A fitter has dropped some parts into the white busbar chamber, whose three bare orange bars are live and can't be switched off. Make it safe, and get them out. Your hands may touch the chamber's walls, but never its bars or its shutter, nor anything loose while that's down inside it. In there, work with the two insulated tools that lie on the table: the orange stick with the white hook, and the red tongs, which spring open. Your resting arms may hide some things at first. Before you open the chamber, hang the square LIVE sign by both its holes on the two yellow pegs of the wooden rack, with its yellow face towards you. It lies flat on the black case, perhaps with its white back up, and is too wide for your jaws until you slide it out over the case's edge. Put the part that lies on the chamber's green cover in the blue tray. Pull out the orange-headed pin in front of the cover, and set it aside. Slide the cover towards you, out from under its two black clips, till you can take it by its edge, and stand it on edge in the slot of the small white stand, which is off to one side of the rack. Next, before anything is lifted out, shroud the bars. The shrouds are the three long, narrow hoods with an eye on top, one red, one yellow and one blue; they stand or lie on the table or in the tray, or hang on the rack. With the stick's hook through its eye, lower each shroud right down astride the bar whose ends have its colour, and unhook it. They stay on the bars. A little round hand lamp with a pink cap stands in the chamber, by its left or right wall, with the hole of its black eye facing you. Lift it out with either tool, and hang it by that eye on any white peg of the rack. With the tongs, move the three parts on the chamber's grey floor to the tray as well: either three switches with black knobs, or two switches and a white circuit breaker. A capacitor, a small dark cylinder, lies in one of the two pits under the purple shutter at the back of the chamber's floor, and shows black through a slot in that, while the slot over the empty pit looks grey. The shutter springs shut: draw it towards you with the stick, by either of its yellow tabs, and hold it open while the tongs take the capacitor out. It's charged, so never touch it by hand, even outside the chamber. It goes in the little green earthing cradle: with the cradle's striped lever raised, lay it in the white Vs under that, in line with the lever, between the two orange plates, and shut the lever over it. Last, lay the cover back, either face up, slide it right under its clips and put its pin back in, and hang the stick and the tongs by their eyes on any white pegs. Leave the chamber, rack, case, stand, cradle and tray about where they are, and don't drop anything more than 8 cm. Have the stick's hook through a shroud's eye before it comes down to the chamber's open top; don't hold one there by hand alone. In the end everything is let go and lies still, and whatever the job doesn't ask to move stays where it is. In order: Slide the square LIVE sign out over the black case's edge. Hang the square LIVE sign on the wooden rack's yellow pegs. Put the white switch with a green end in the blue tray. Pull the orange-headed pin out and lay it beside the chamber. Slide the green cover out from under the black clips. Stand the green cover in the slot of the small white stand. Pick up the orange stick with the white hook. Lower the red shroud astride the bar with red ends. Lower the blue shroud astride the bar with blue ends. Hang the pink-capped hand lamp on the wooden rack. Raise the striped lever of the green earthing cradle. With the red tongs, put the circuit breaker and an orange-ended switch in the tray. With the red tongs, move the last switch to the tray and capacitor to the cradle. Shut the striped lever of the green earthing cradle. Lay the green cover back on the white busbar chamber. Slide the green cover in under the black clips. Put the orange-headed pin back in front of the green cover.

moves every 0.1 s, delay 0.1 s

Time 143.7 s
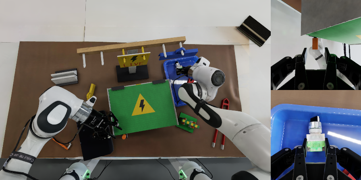C581 R585708321487590542596500529037e606597193 L487657220572546448558500581045e413577150

hold
hold
hold
R500501499500501500523
R500501499500501500523
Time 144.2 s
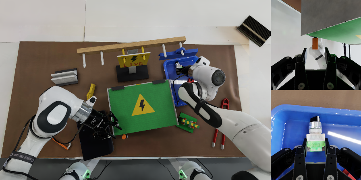C581 R585708321487590542596500529037e606597193 L487657220572546448558500581045e413577150

R500501499500501500523
R500501499500501500518
R500501499500501500505
hold
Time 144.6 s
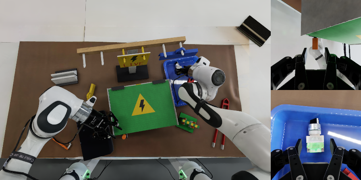C581 R585708321487590542596500529060e606597193 L487657220572546448558500581045e413577150

hold
hold
hold
hold
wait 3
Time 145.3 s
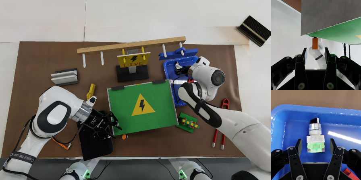C581 R585708321487590542596501529059e606597193 L487657220572546448558500581045e413577150

hold
hold
hold
hold
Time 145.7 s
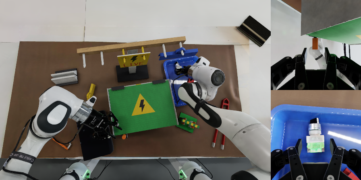C581 R585708321487590542596501528059e606597193 L487657220572546448558500581045e413577150

hold
R500488497 L505502496
R501475496 L509505493
R503458493 L513507490
R505443489 L517510488
R514436480 L519511488
R524435471 L519511489501497499500
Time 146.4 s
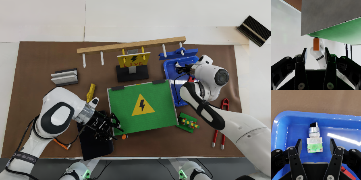C581 R586698322487589544596500528059e606593188 L490659217571546446560501580045e414577149

R535440462 L517510492501497499500
R544446455498498499500 L514508493502497499500
R547450452498497499500 L511507495502497500500
R547452450498497499500 L510506496502496500500
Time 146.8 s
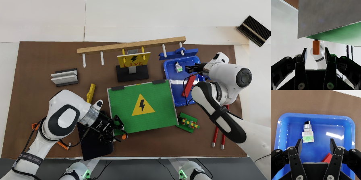C581 R595683316488589544597500526059e608586178 L493661215571545446561500580045e414577149

R541456453498497499500 L508504497502496500500
R536460456498497499500 L506503498501496500500
R527469463498497499500 L505502498501497500460
R519477470498496500500 L505502498502497500460
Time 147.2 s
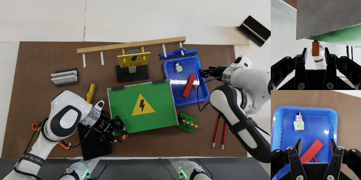C581 R608670307488589544597500526059e610580166 L494662215571545446560500580044e414577149

R511486478499496500500 L505502499502497500460
R505492483499497500500 L504502498501497500475
R502496487499497499500 L503502498501498500483
R501496488499497499500 L503502498501498500483
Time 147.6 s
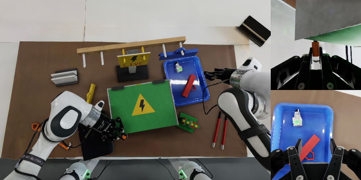C581 R611667303488589543596500526059e611579161 L494662215572545447559500581018e414577149

R501495489499497499500 L503502498501498500483
R501494489499497499500 L503502498
R501494490 L503502498
R501495491 L503502498
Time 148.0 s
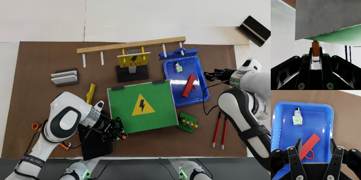C581 R611667302488590543596500528059e611578160 L494662215572545448559500581018e415577148

R501497494 L503502498
R500500497 L503502498
L503502498
R499502502 L503502498
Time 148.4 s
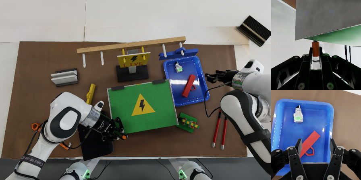C581 R612665300488590542596499529059e611578158 L494662215572545448558500581018e415577148

R500501503 L503502498
R500501503 L503502498
R500501503 L503502498
R500501503 L503502498
R500501503 L503502498
R500501503 L503502498
R500501503 L503502498
R500501503 L503502498
R500501503 L503502498
R500501503 L503502498
R500501503 L503502498
R500501503 L503502498
R500501503 L503502498
R500500503 L503502498
R500500504 L503502498
R500499503 L503502498
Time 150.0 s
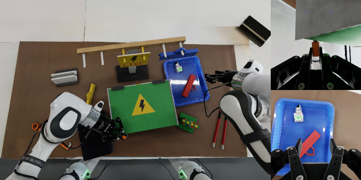C581 R612666300488590542596500529059e611578158 L494662215573545448558500581018e415577148

R500499503 L503502498
L502502498
L502502498
L502502498
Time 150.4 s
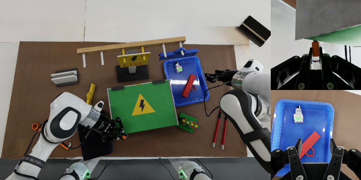C581 R612666300487590542596500529059e611578159 L494662215573545448558500581018e415577147

L502502498
L502502498
L502496498
L502490498
L502484498
L502479498
L502469498
L502459498
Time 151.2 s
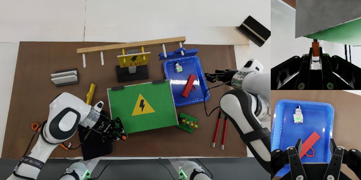C581 R612666301487590542596500529059e611578159 L494660215572546449558499581018e415577146

L502456492504499507490
L502458486508499514490
L501466478513499522490
L498476470517500528490
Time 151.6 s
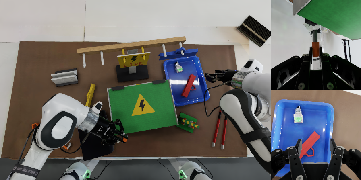C581 R612666301487590542596500529059e611578159 L496650213571551451558497581018e416577138

L495484469519499531490
L493488471521498532490
L492495474521498532490
L491500478521497532490
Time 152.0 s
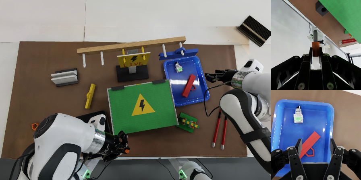C581 R612666301487590542596500529059e611578159 L498645203551578464560498580018e420580117

L491511482521497532490
L491519485521497531490
L491531488521497531490
L490540490522497530490
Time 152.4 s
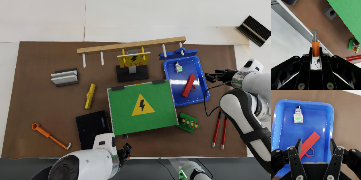C581 R612666301487590542596500529059e611578159 L498649196529593479561499580018e424585104

L488554492522497530490
L486563495523496530490
L484569497523496531490
L483571500524497531490
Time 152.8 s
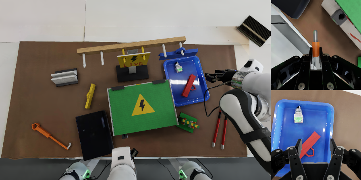C581 R611666301487590542596500529059e611578159 L499666191503600497561501579018e428591096

L484570503524497530490
L485569505524497530490
L487563508521498524490
L489558510517498518490
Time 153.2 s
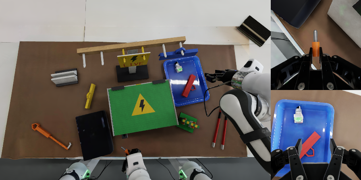C581 R611666301487590542596500529059e611578159 L497691188476596515560503580018e436599090

L491545513512499512490
L493534513508499507490
L498523510506499503490
L501517507504498501490
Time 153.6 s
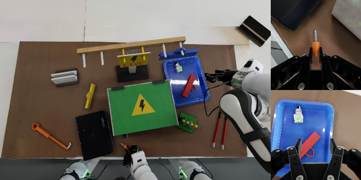C581 R611666301487590542596500529059e611578159 L494708189464590524560502580018e445606088

L503513504503498500490
L504510503503498500490
L505505503
L505501503
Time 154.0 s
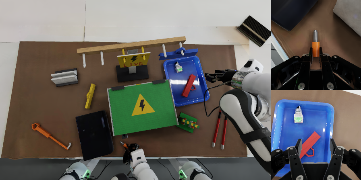C581 R611666301487590542596500529059e611578159 L494713190464590525559502581018e447607088

L505499503
L505498503
L505498503
L505498502
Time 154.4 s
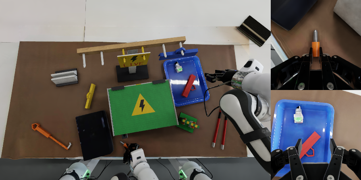C581 R611666301487590542596500529059e611578159 L494713190464590525558501581018e447607088

L504498502
L504498502
L503498502
L501498501
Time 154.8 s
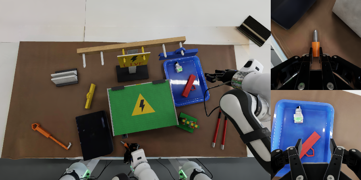C581 R612666301487590542596500529059e611578159 L495713191464589527558499581018e448608088

hold
L499499498
L499500497
L499500498
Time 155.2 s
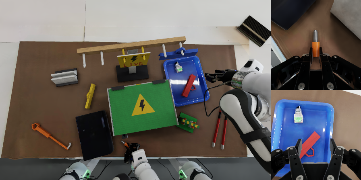C581 R612666301487590542596500529059e611578159 L495713191464589527558499581018e448609087

hold
hold
L500500499499500500527
L500500499499501500527
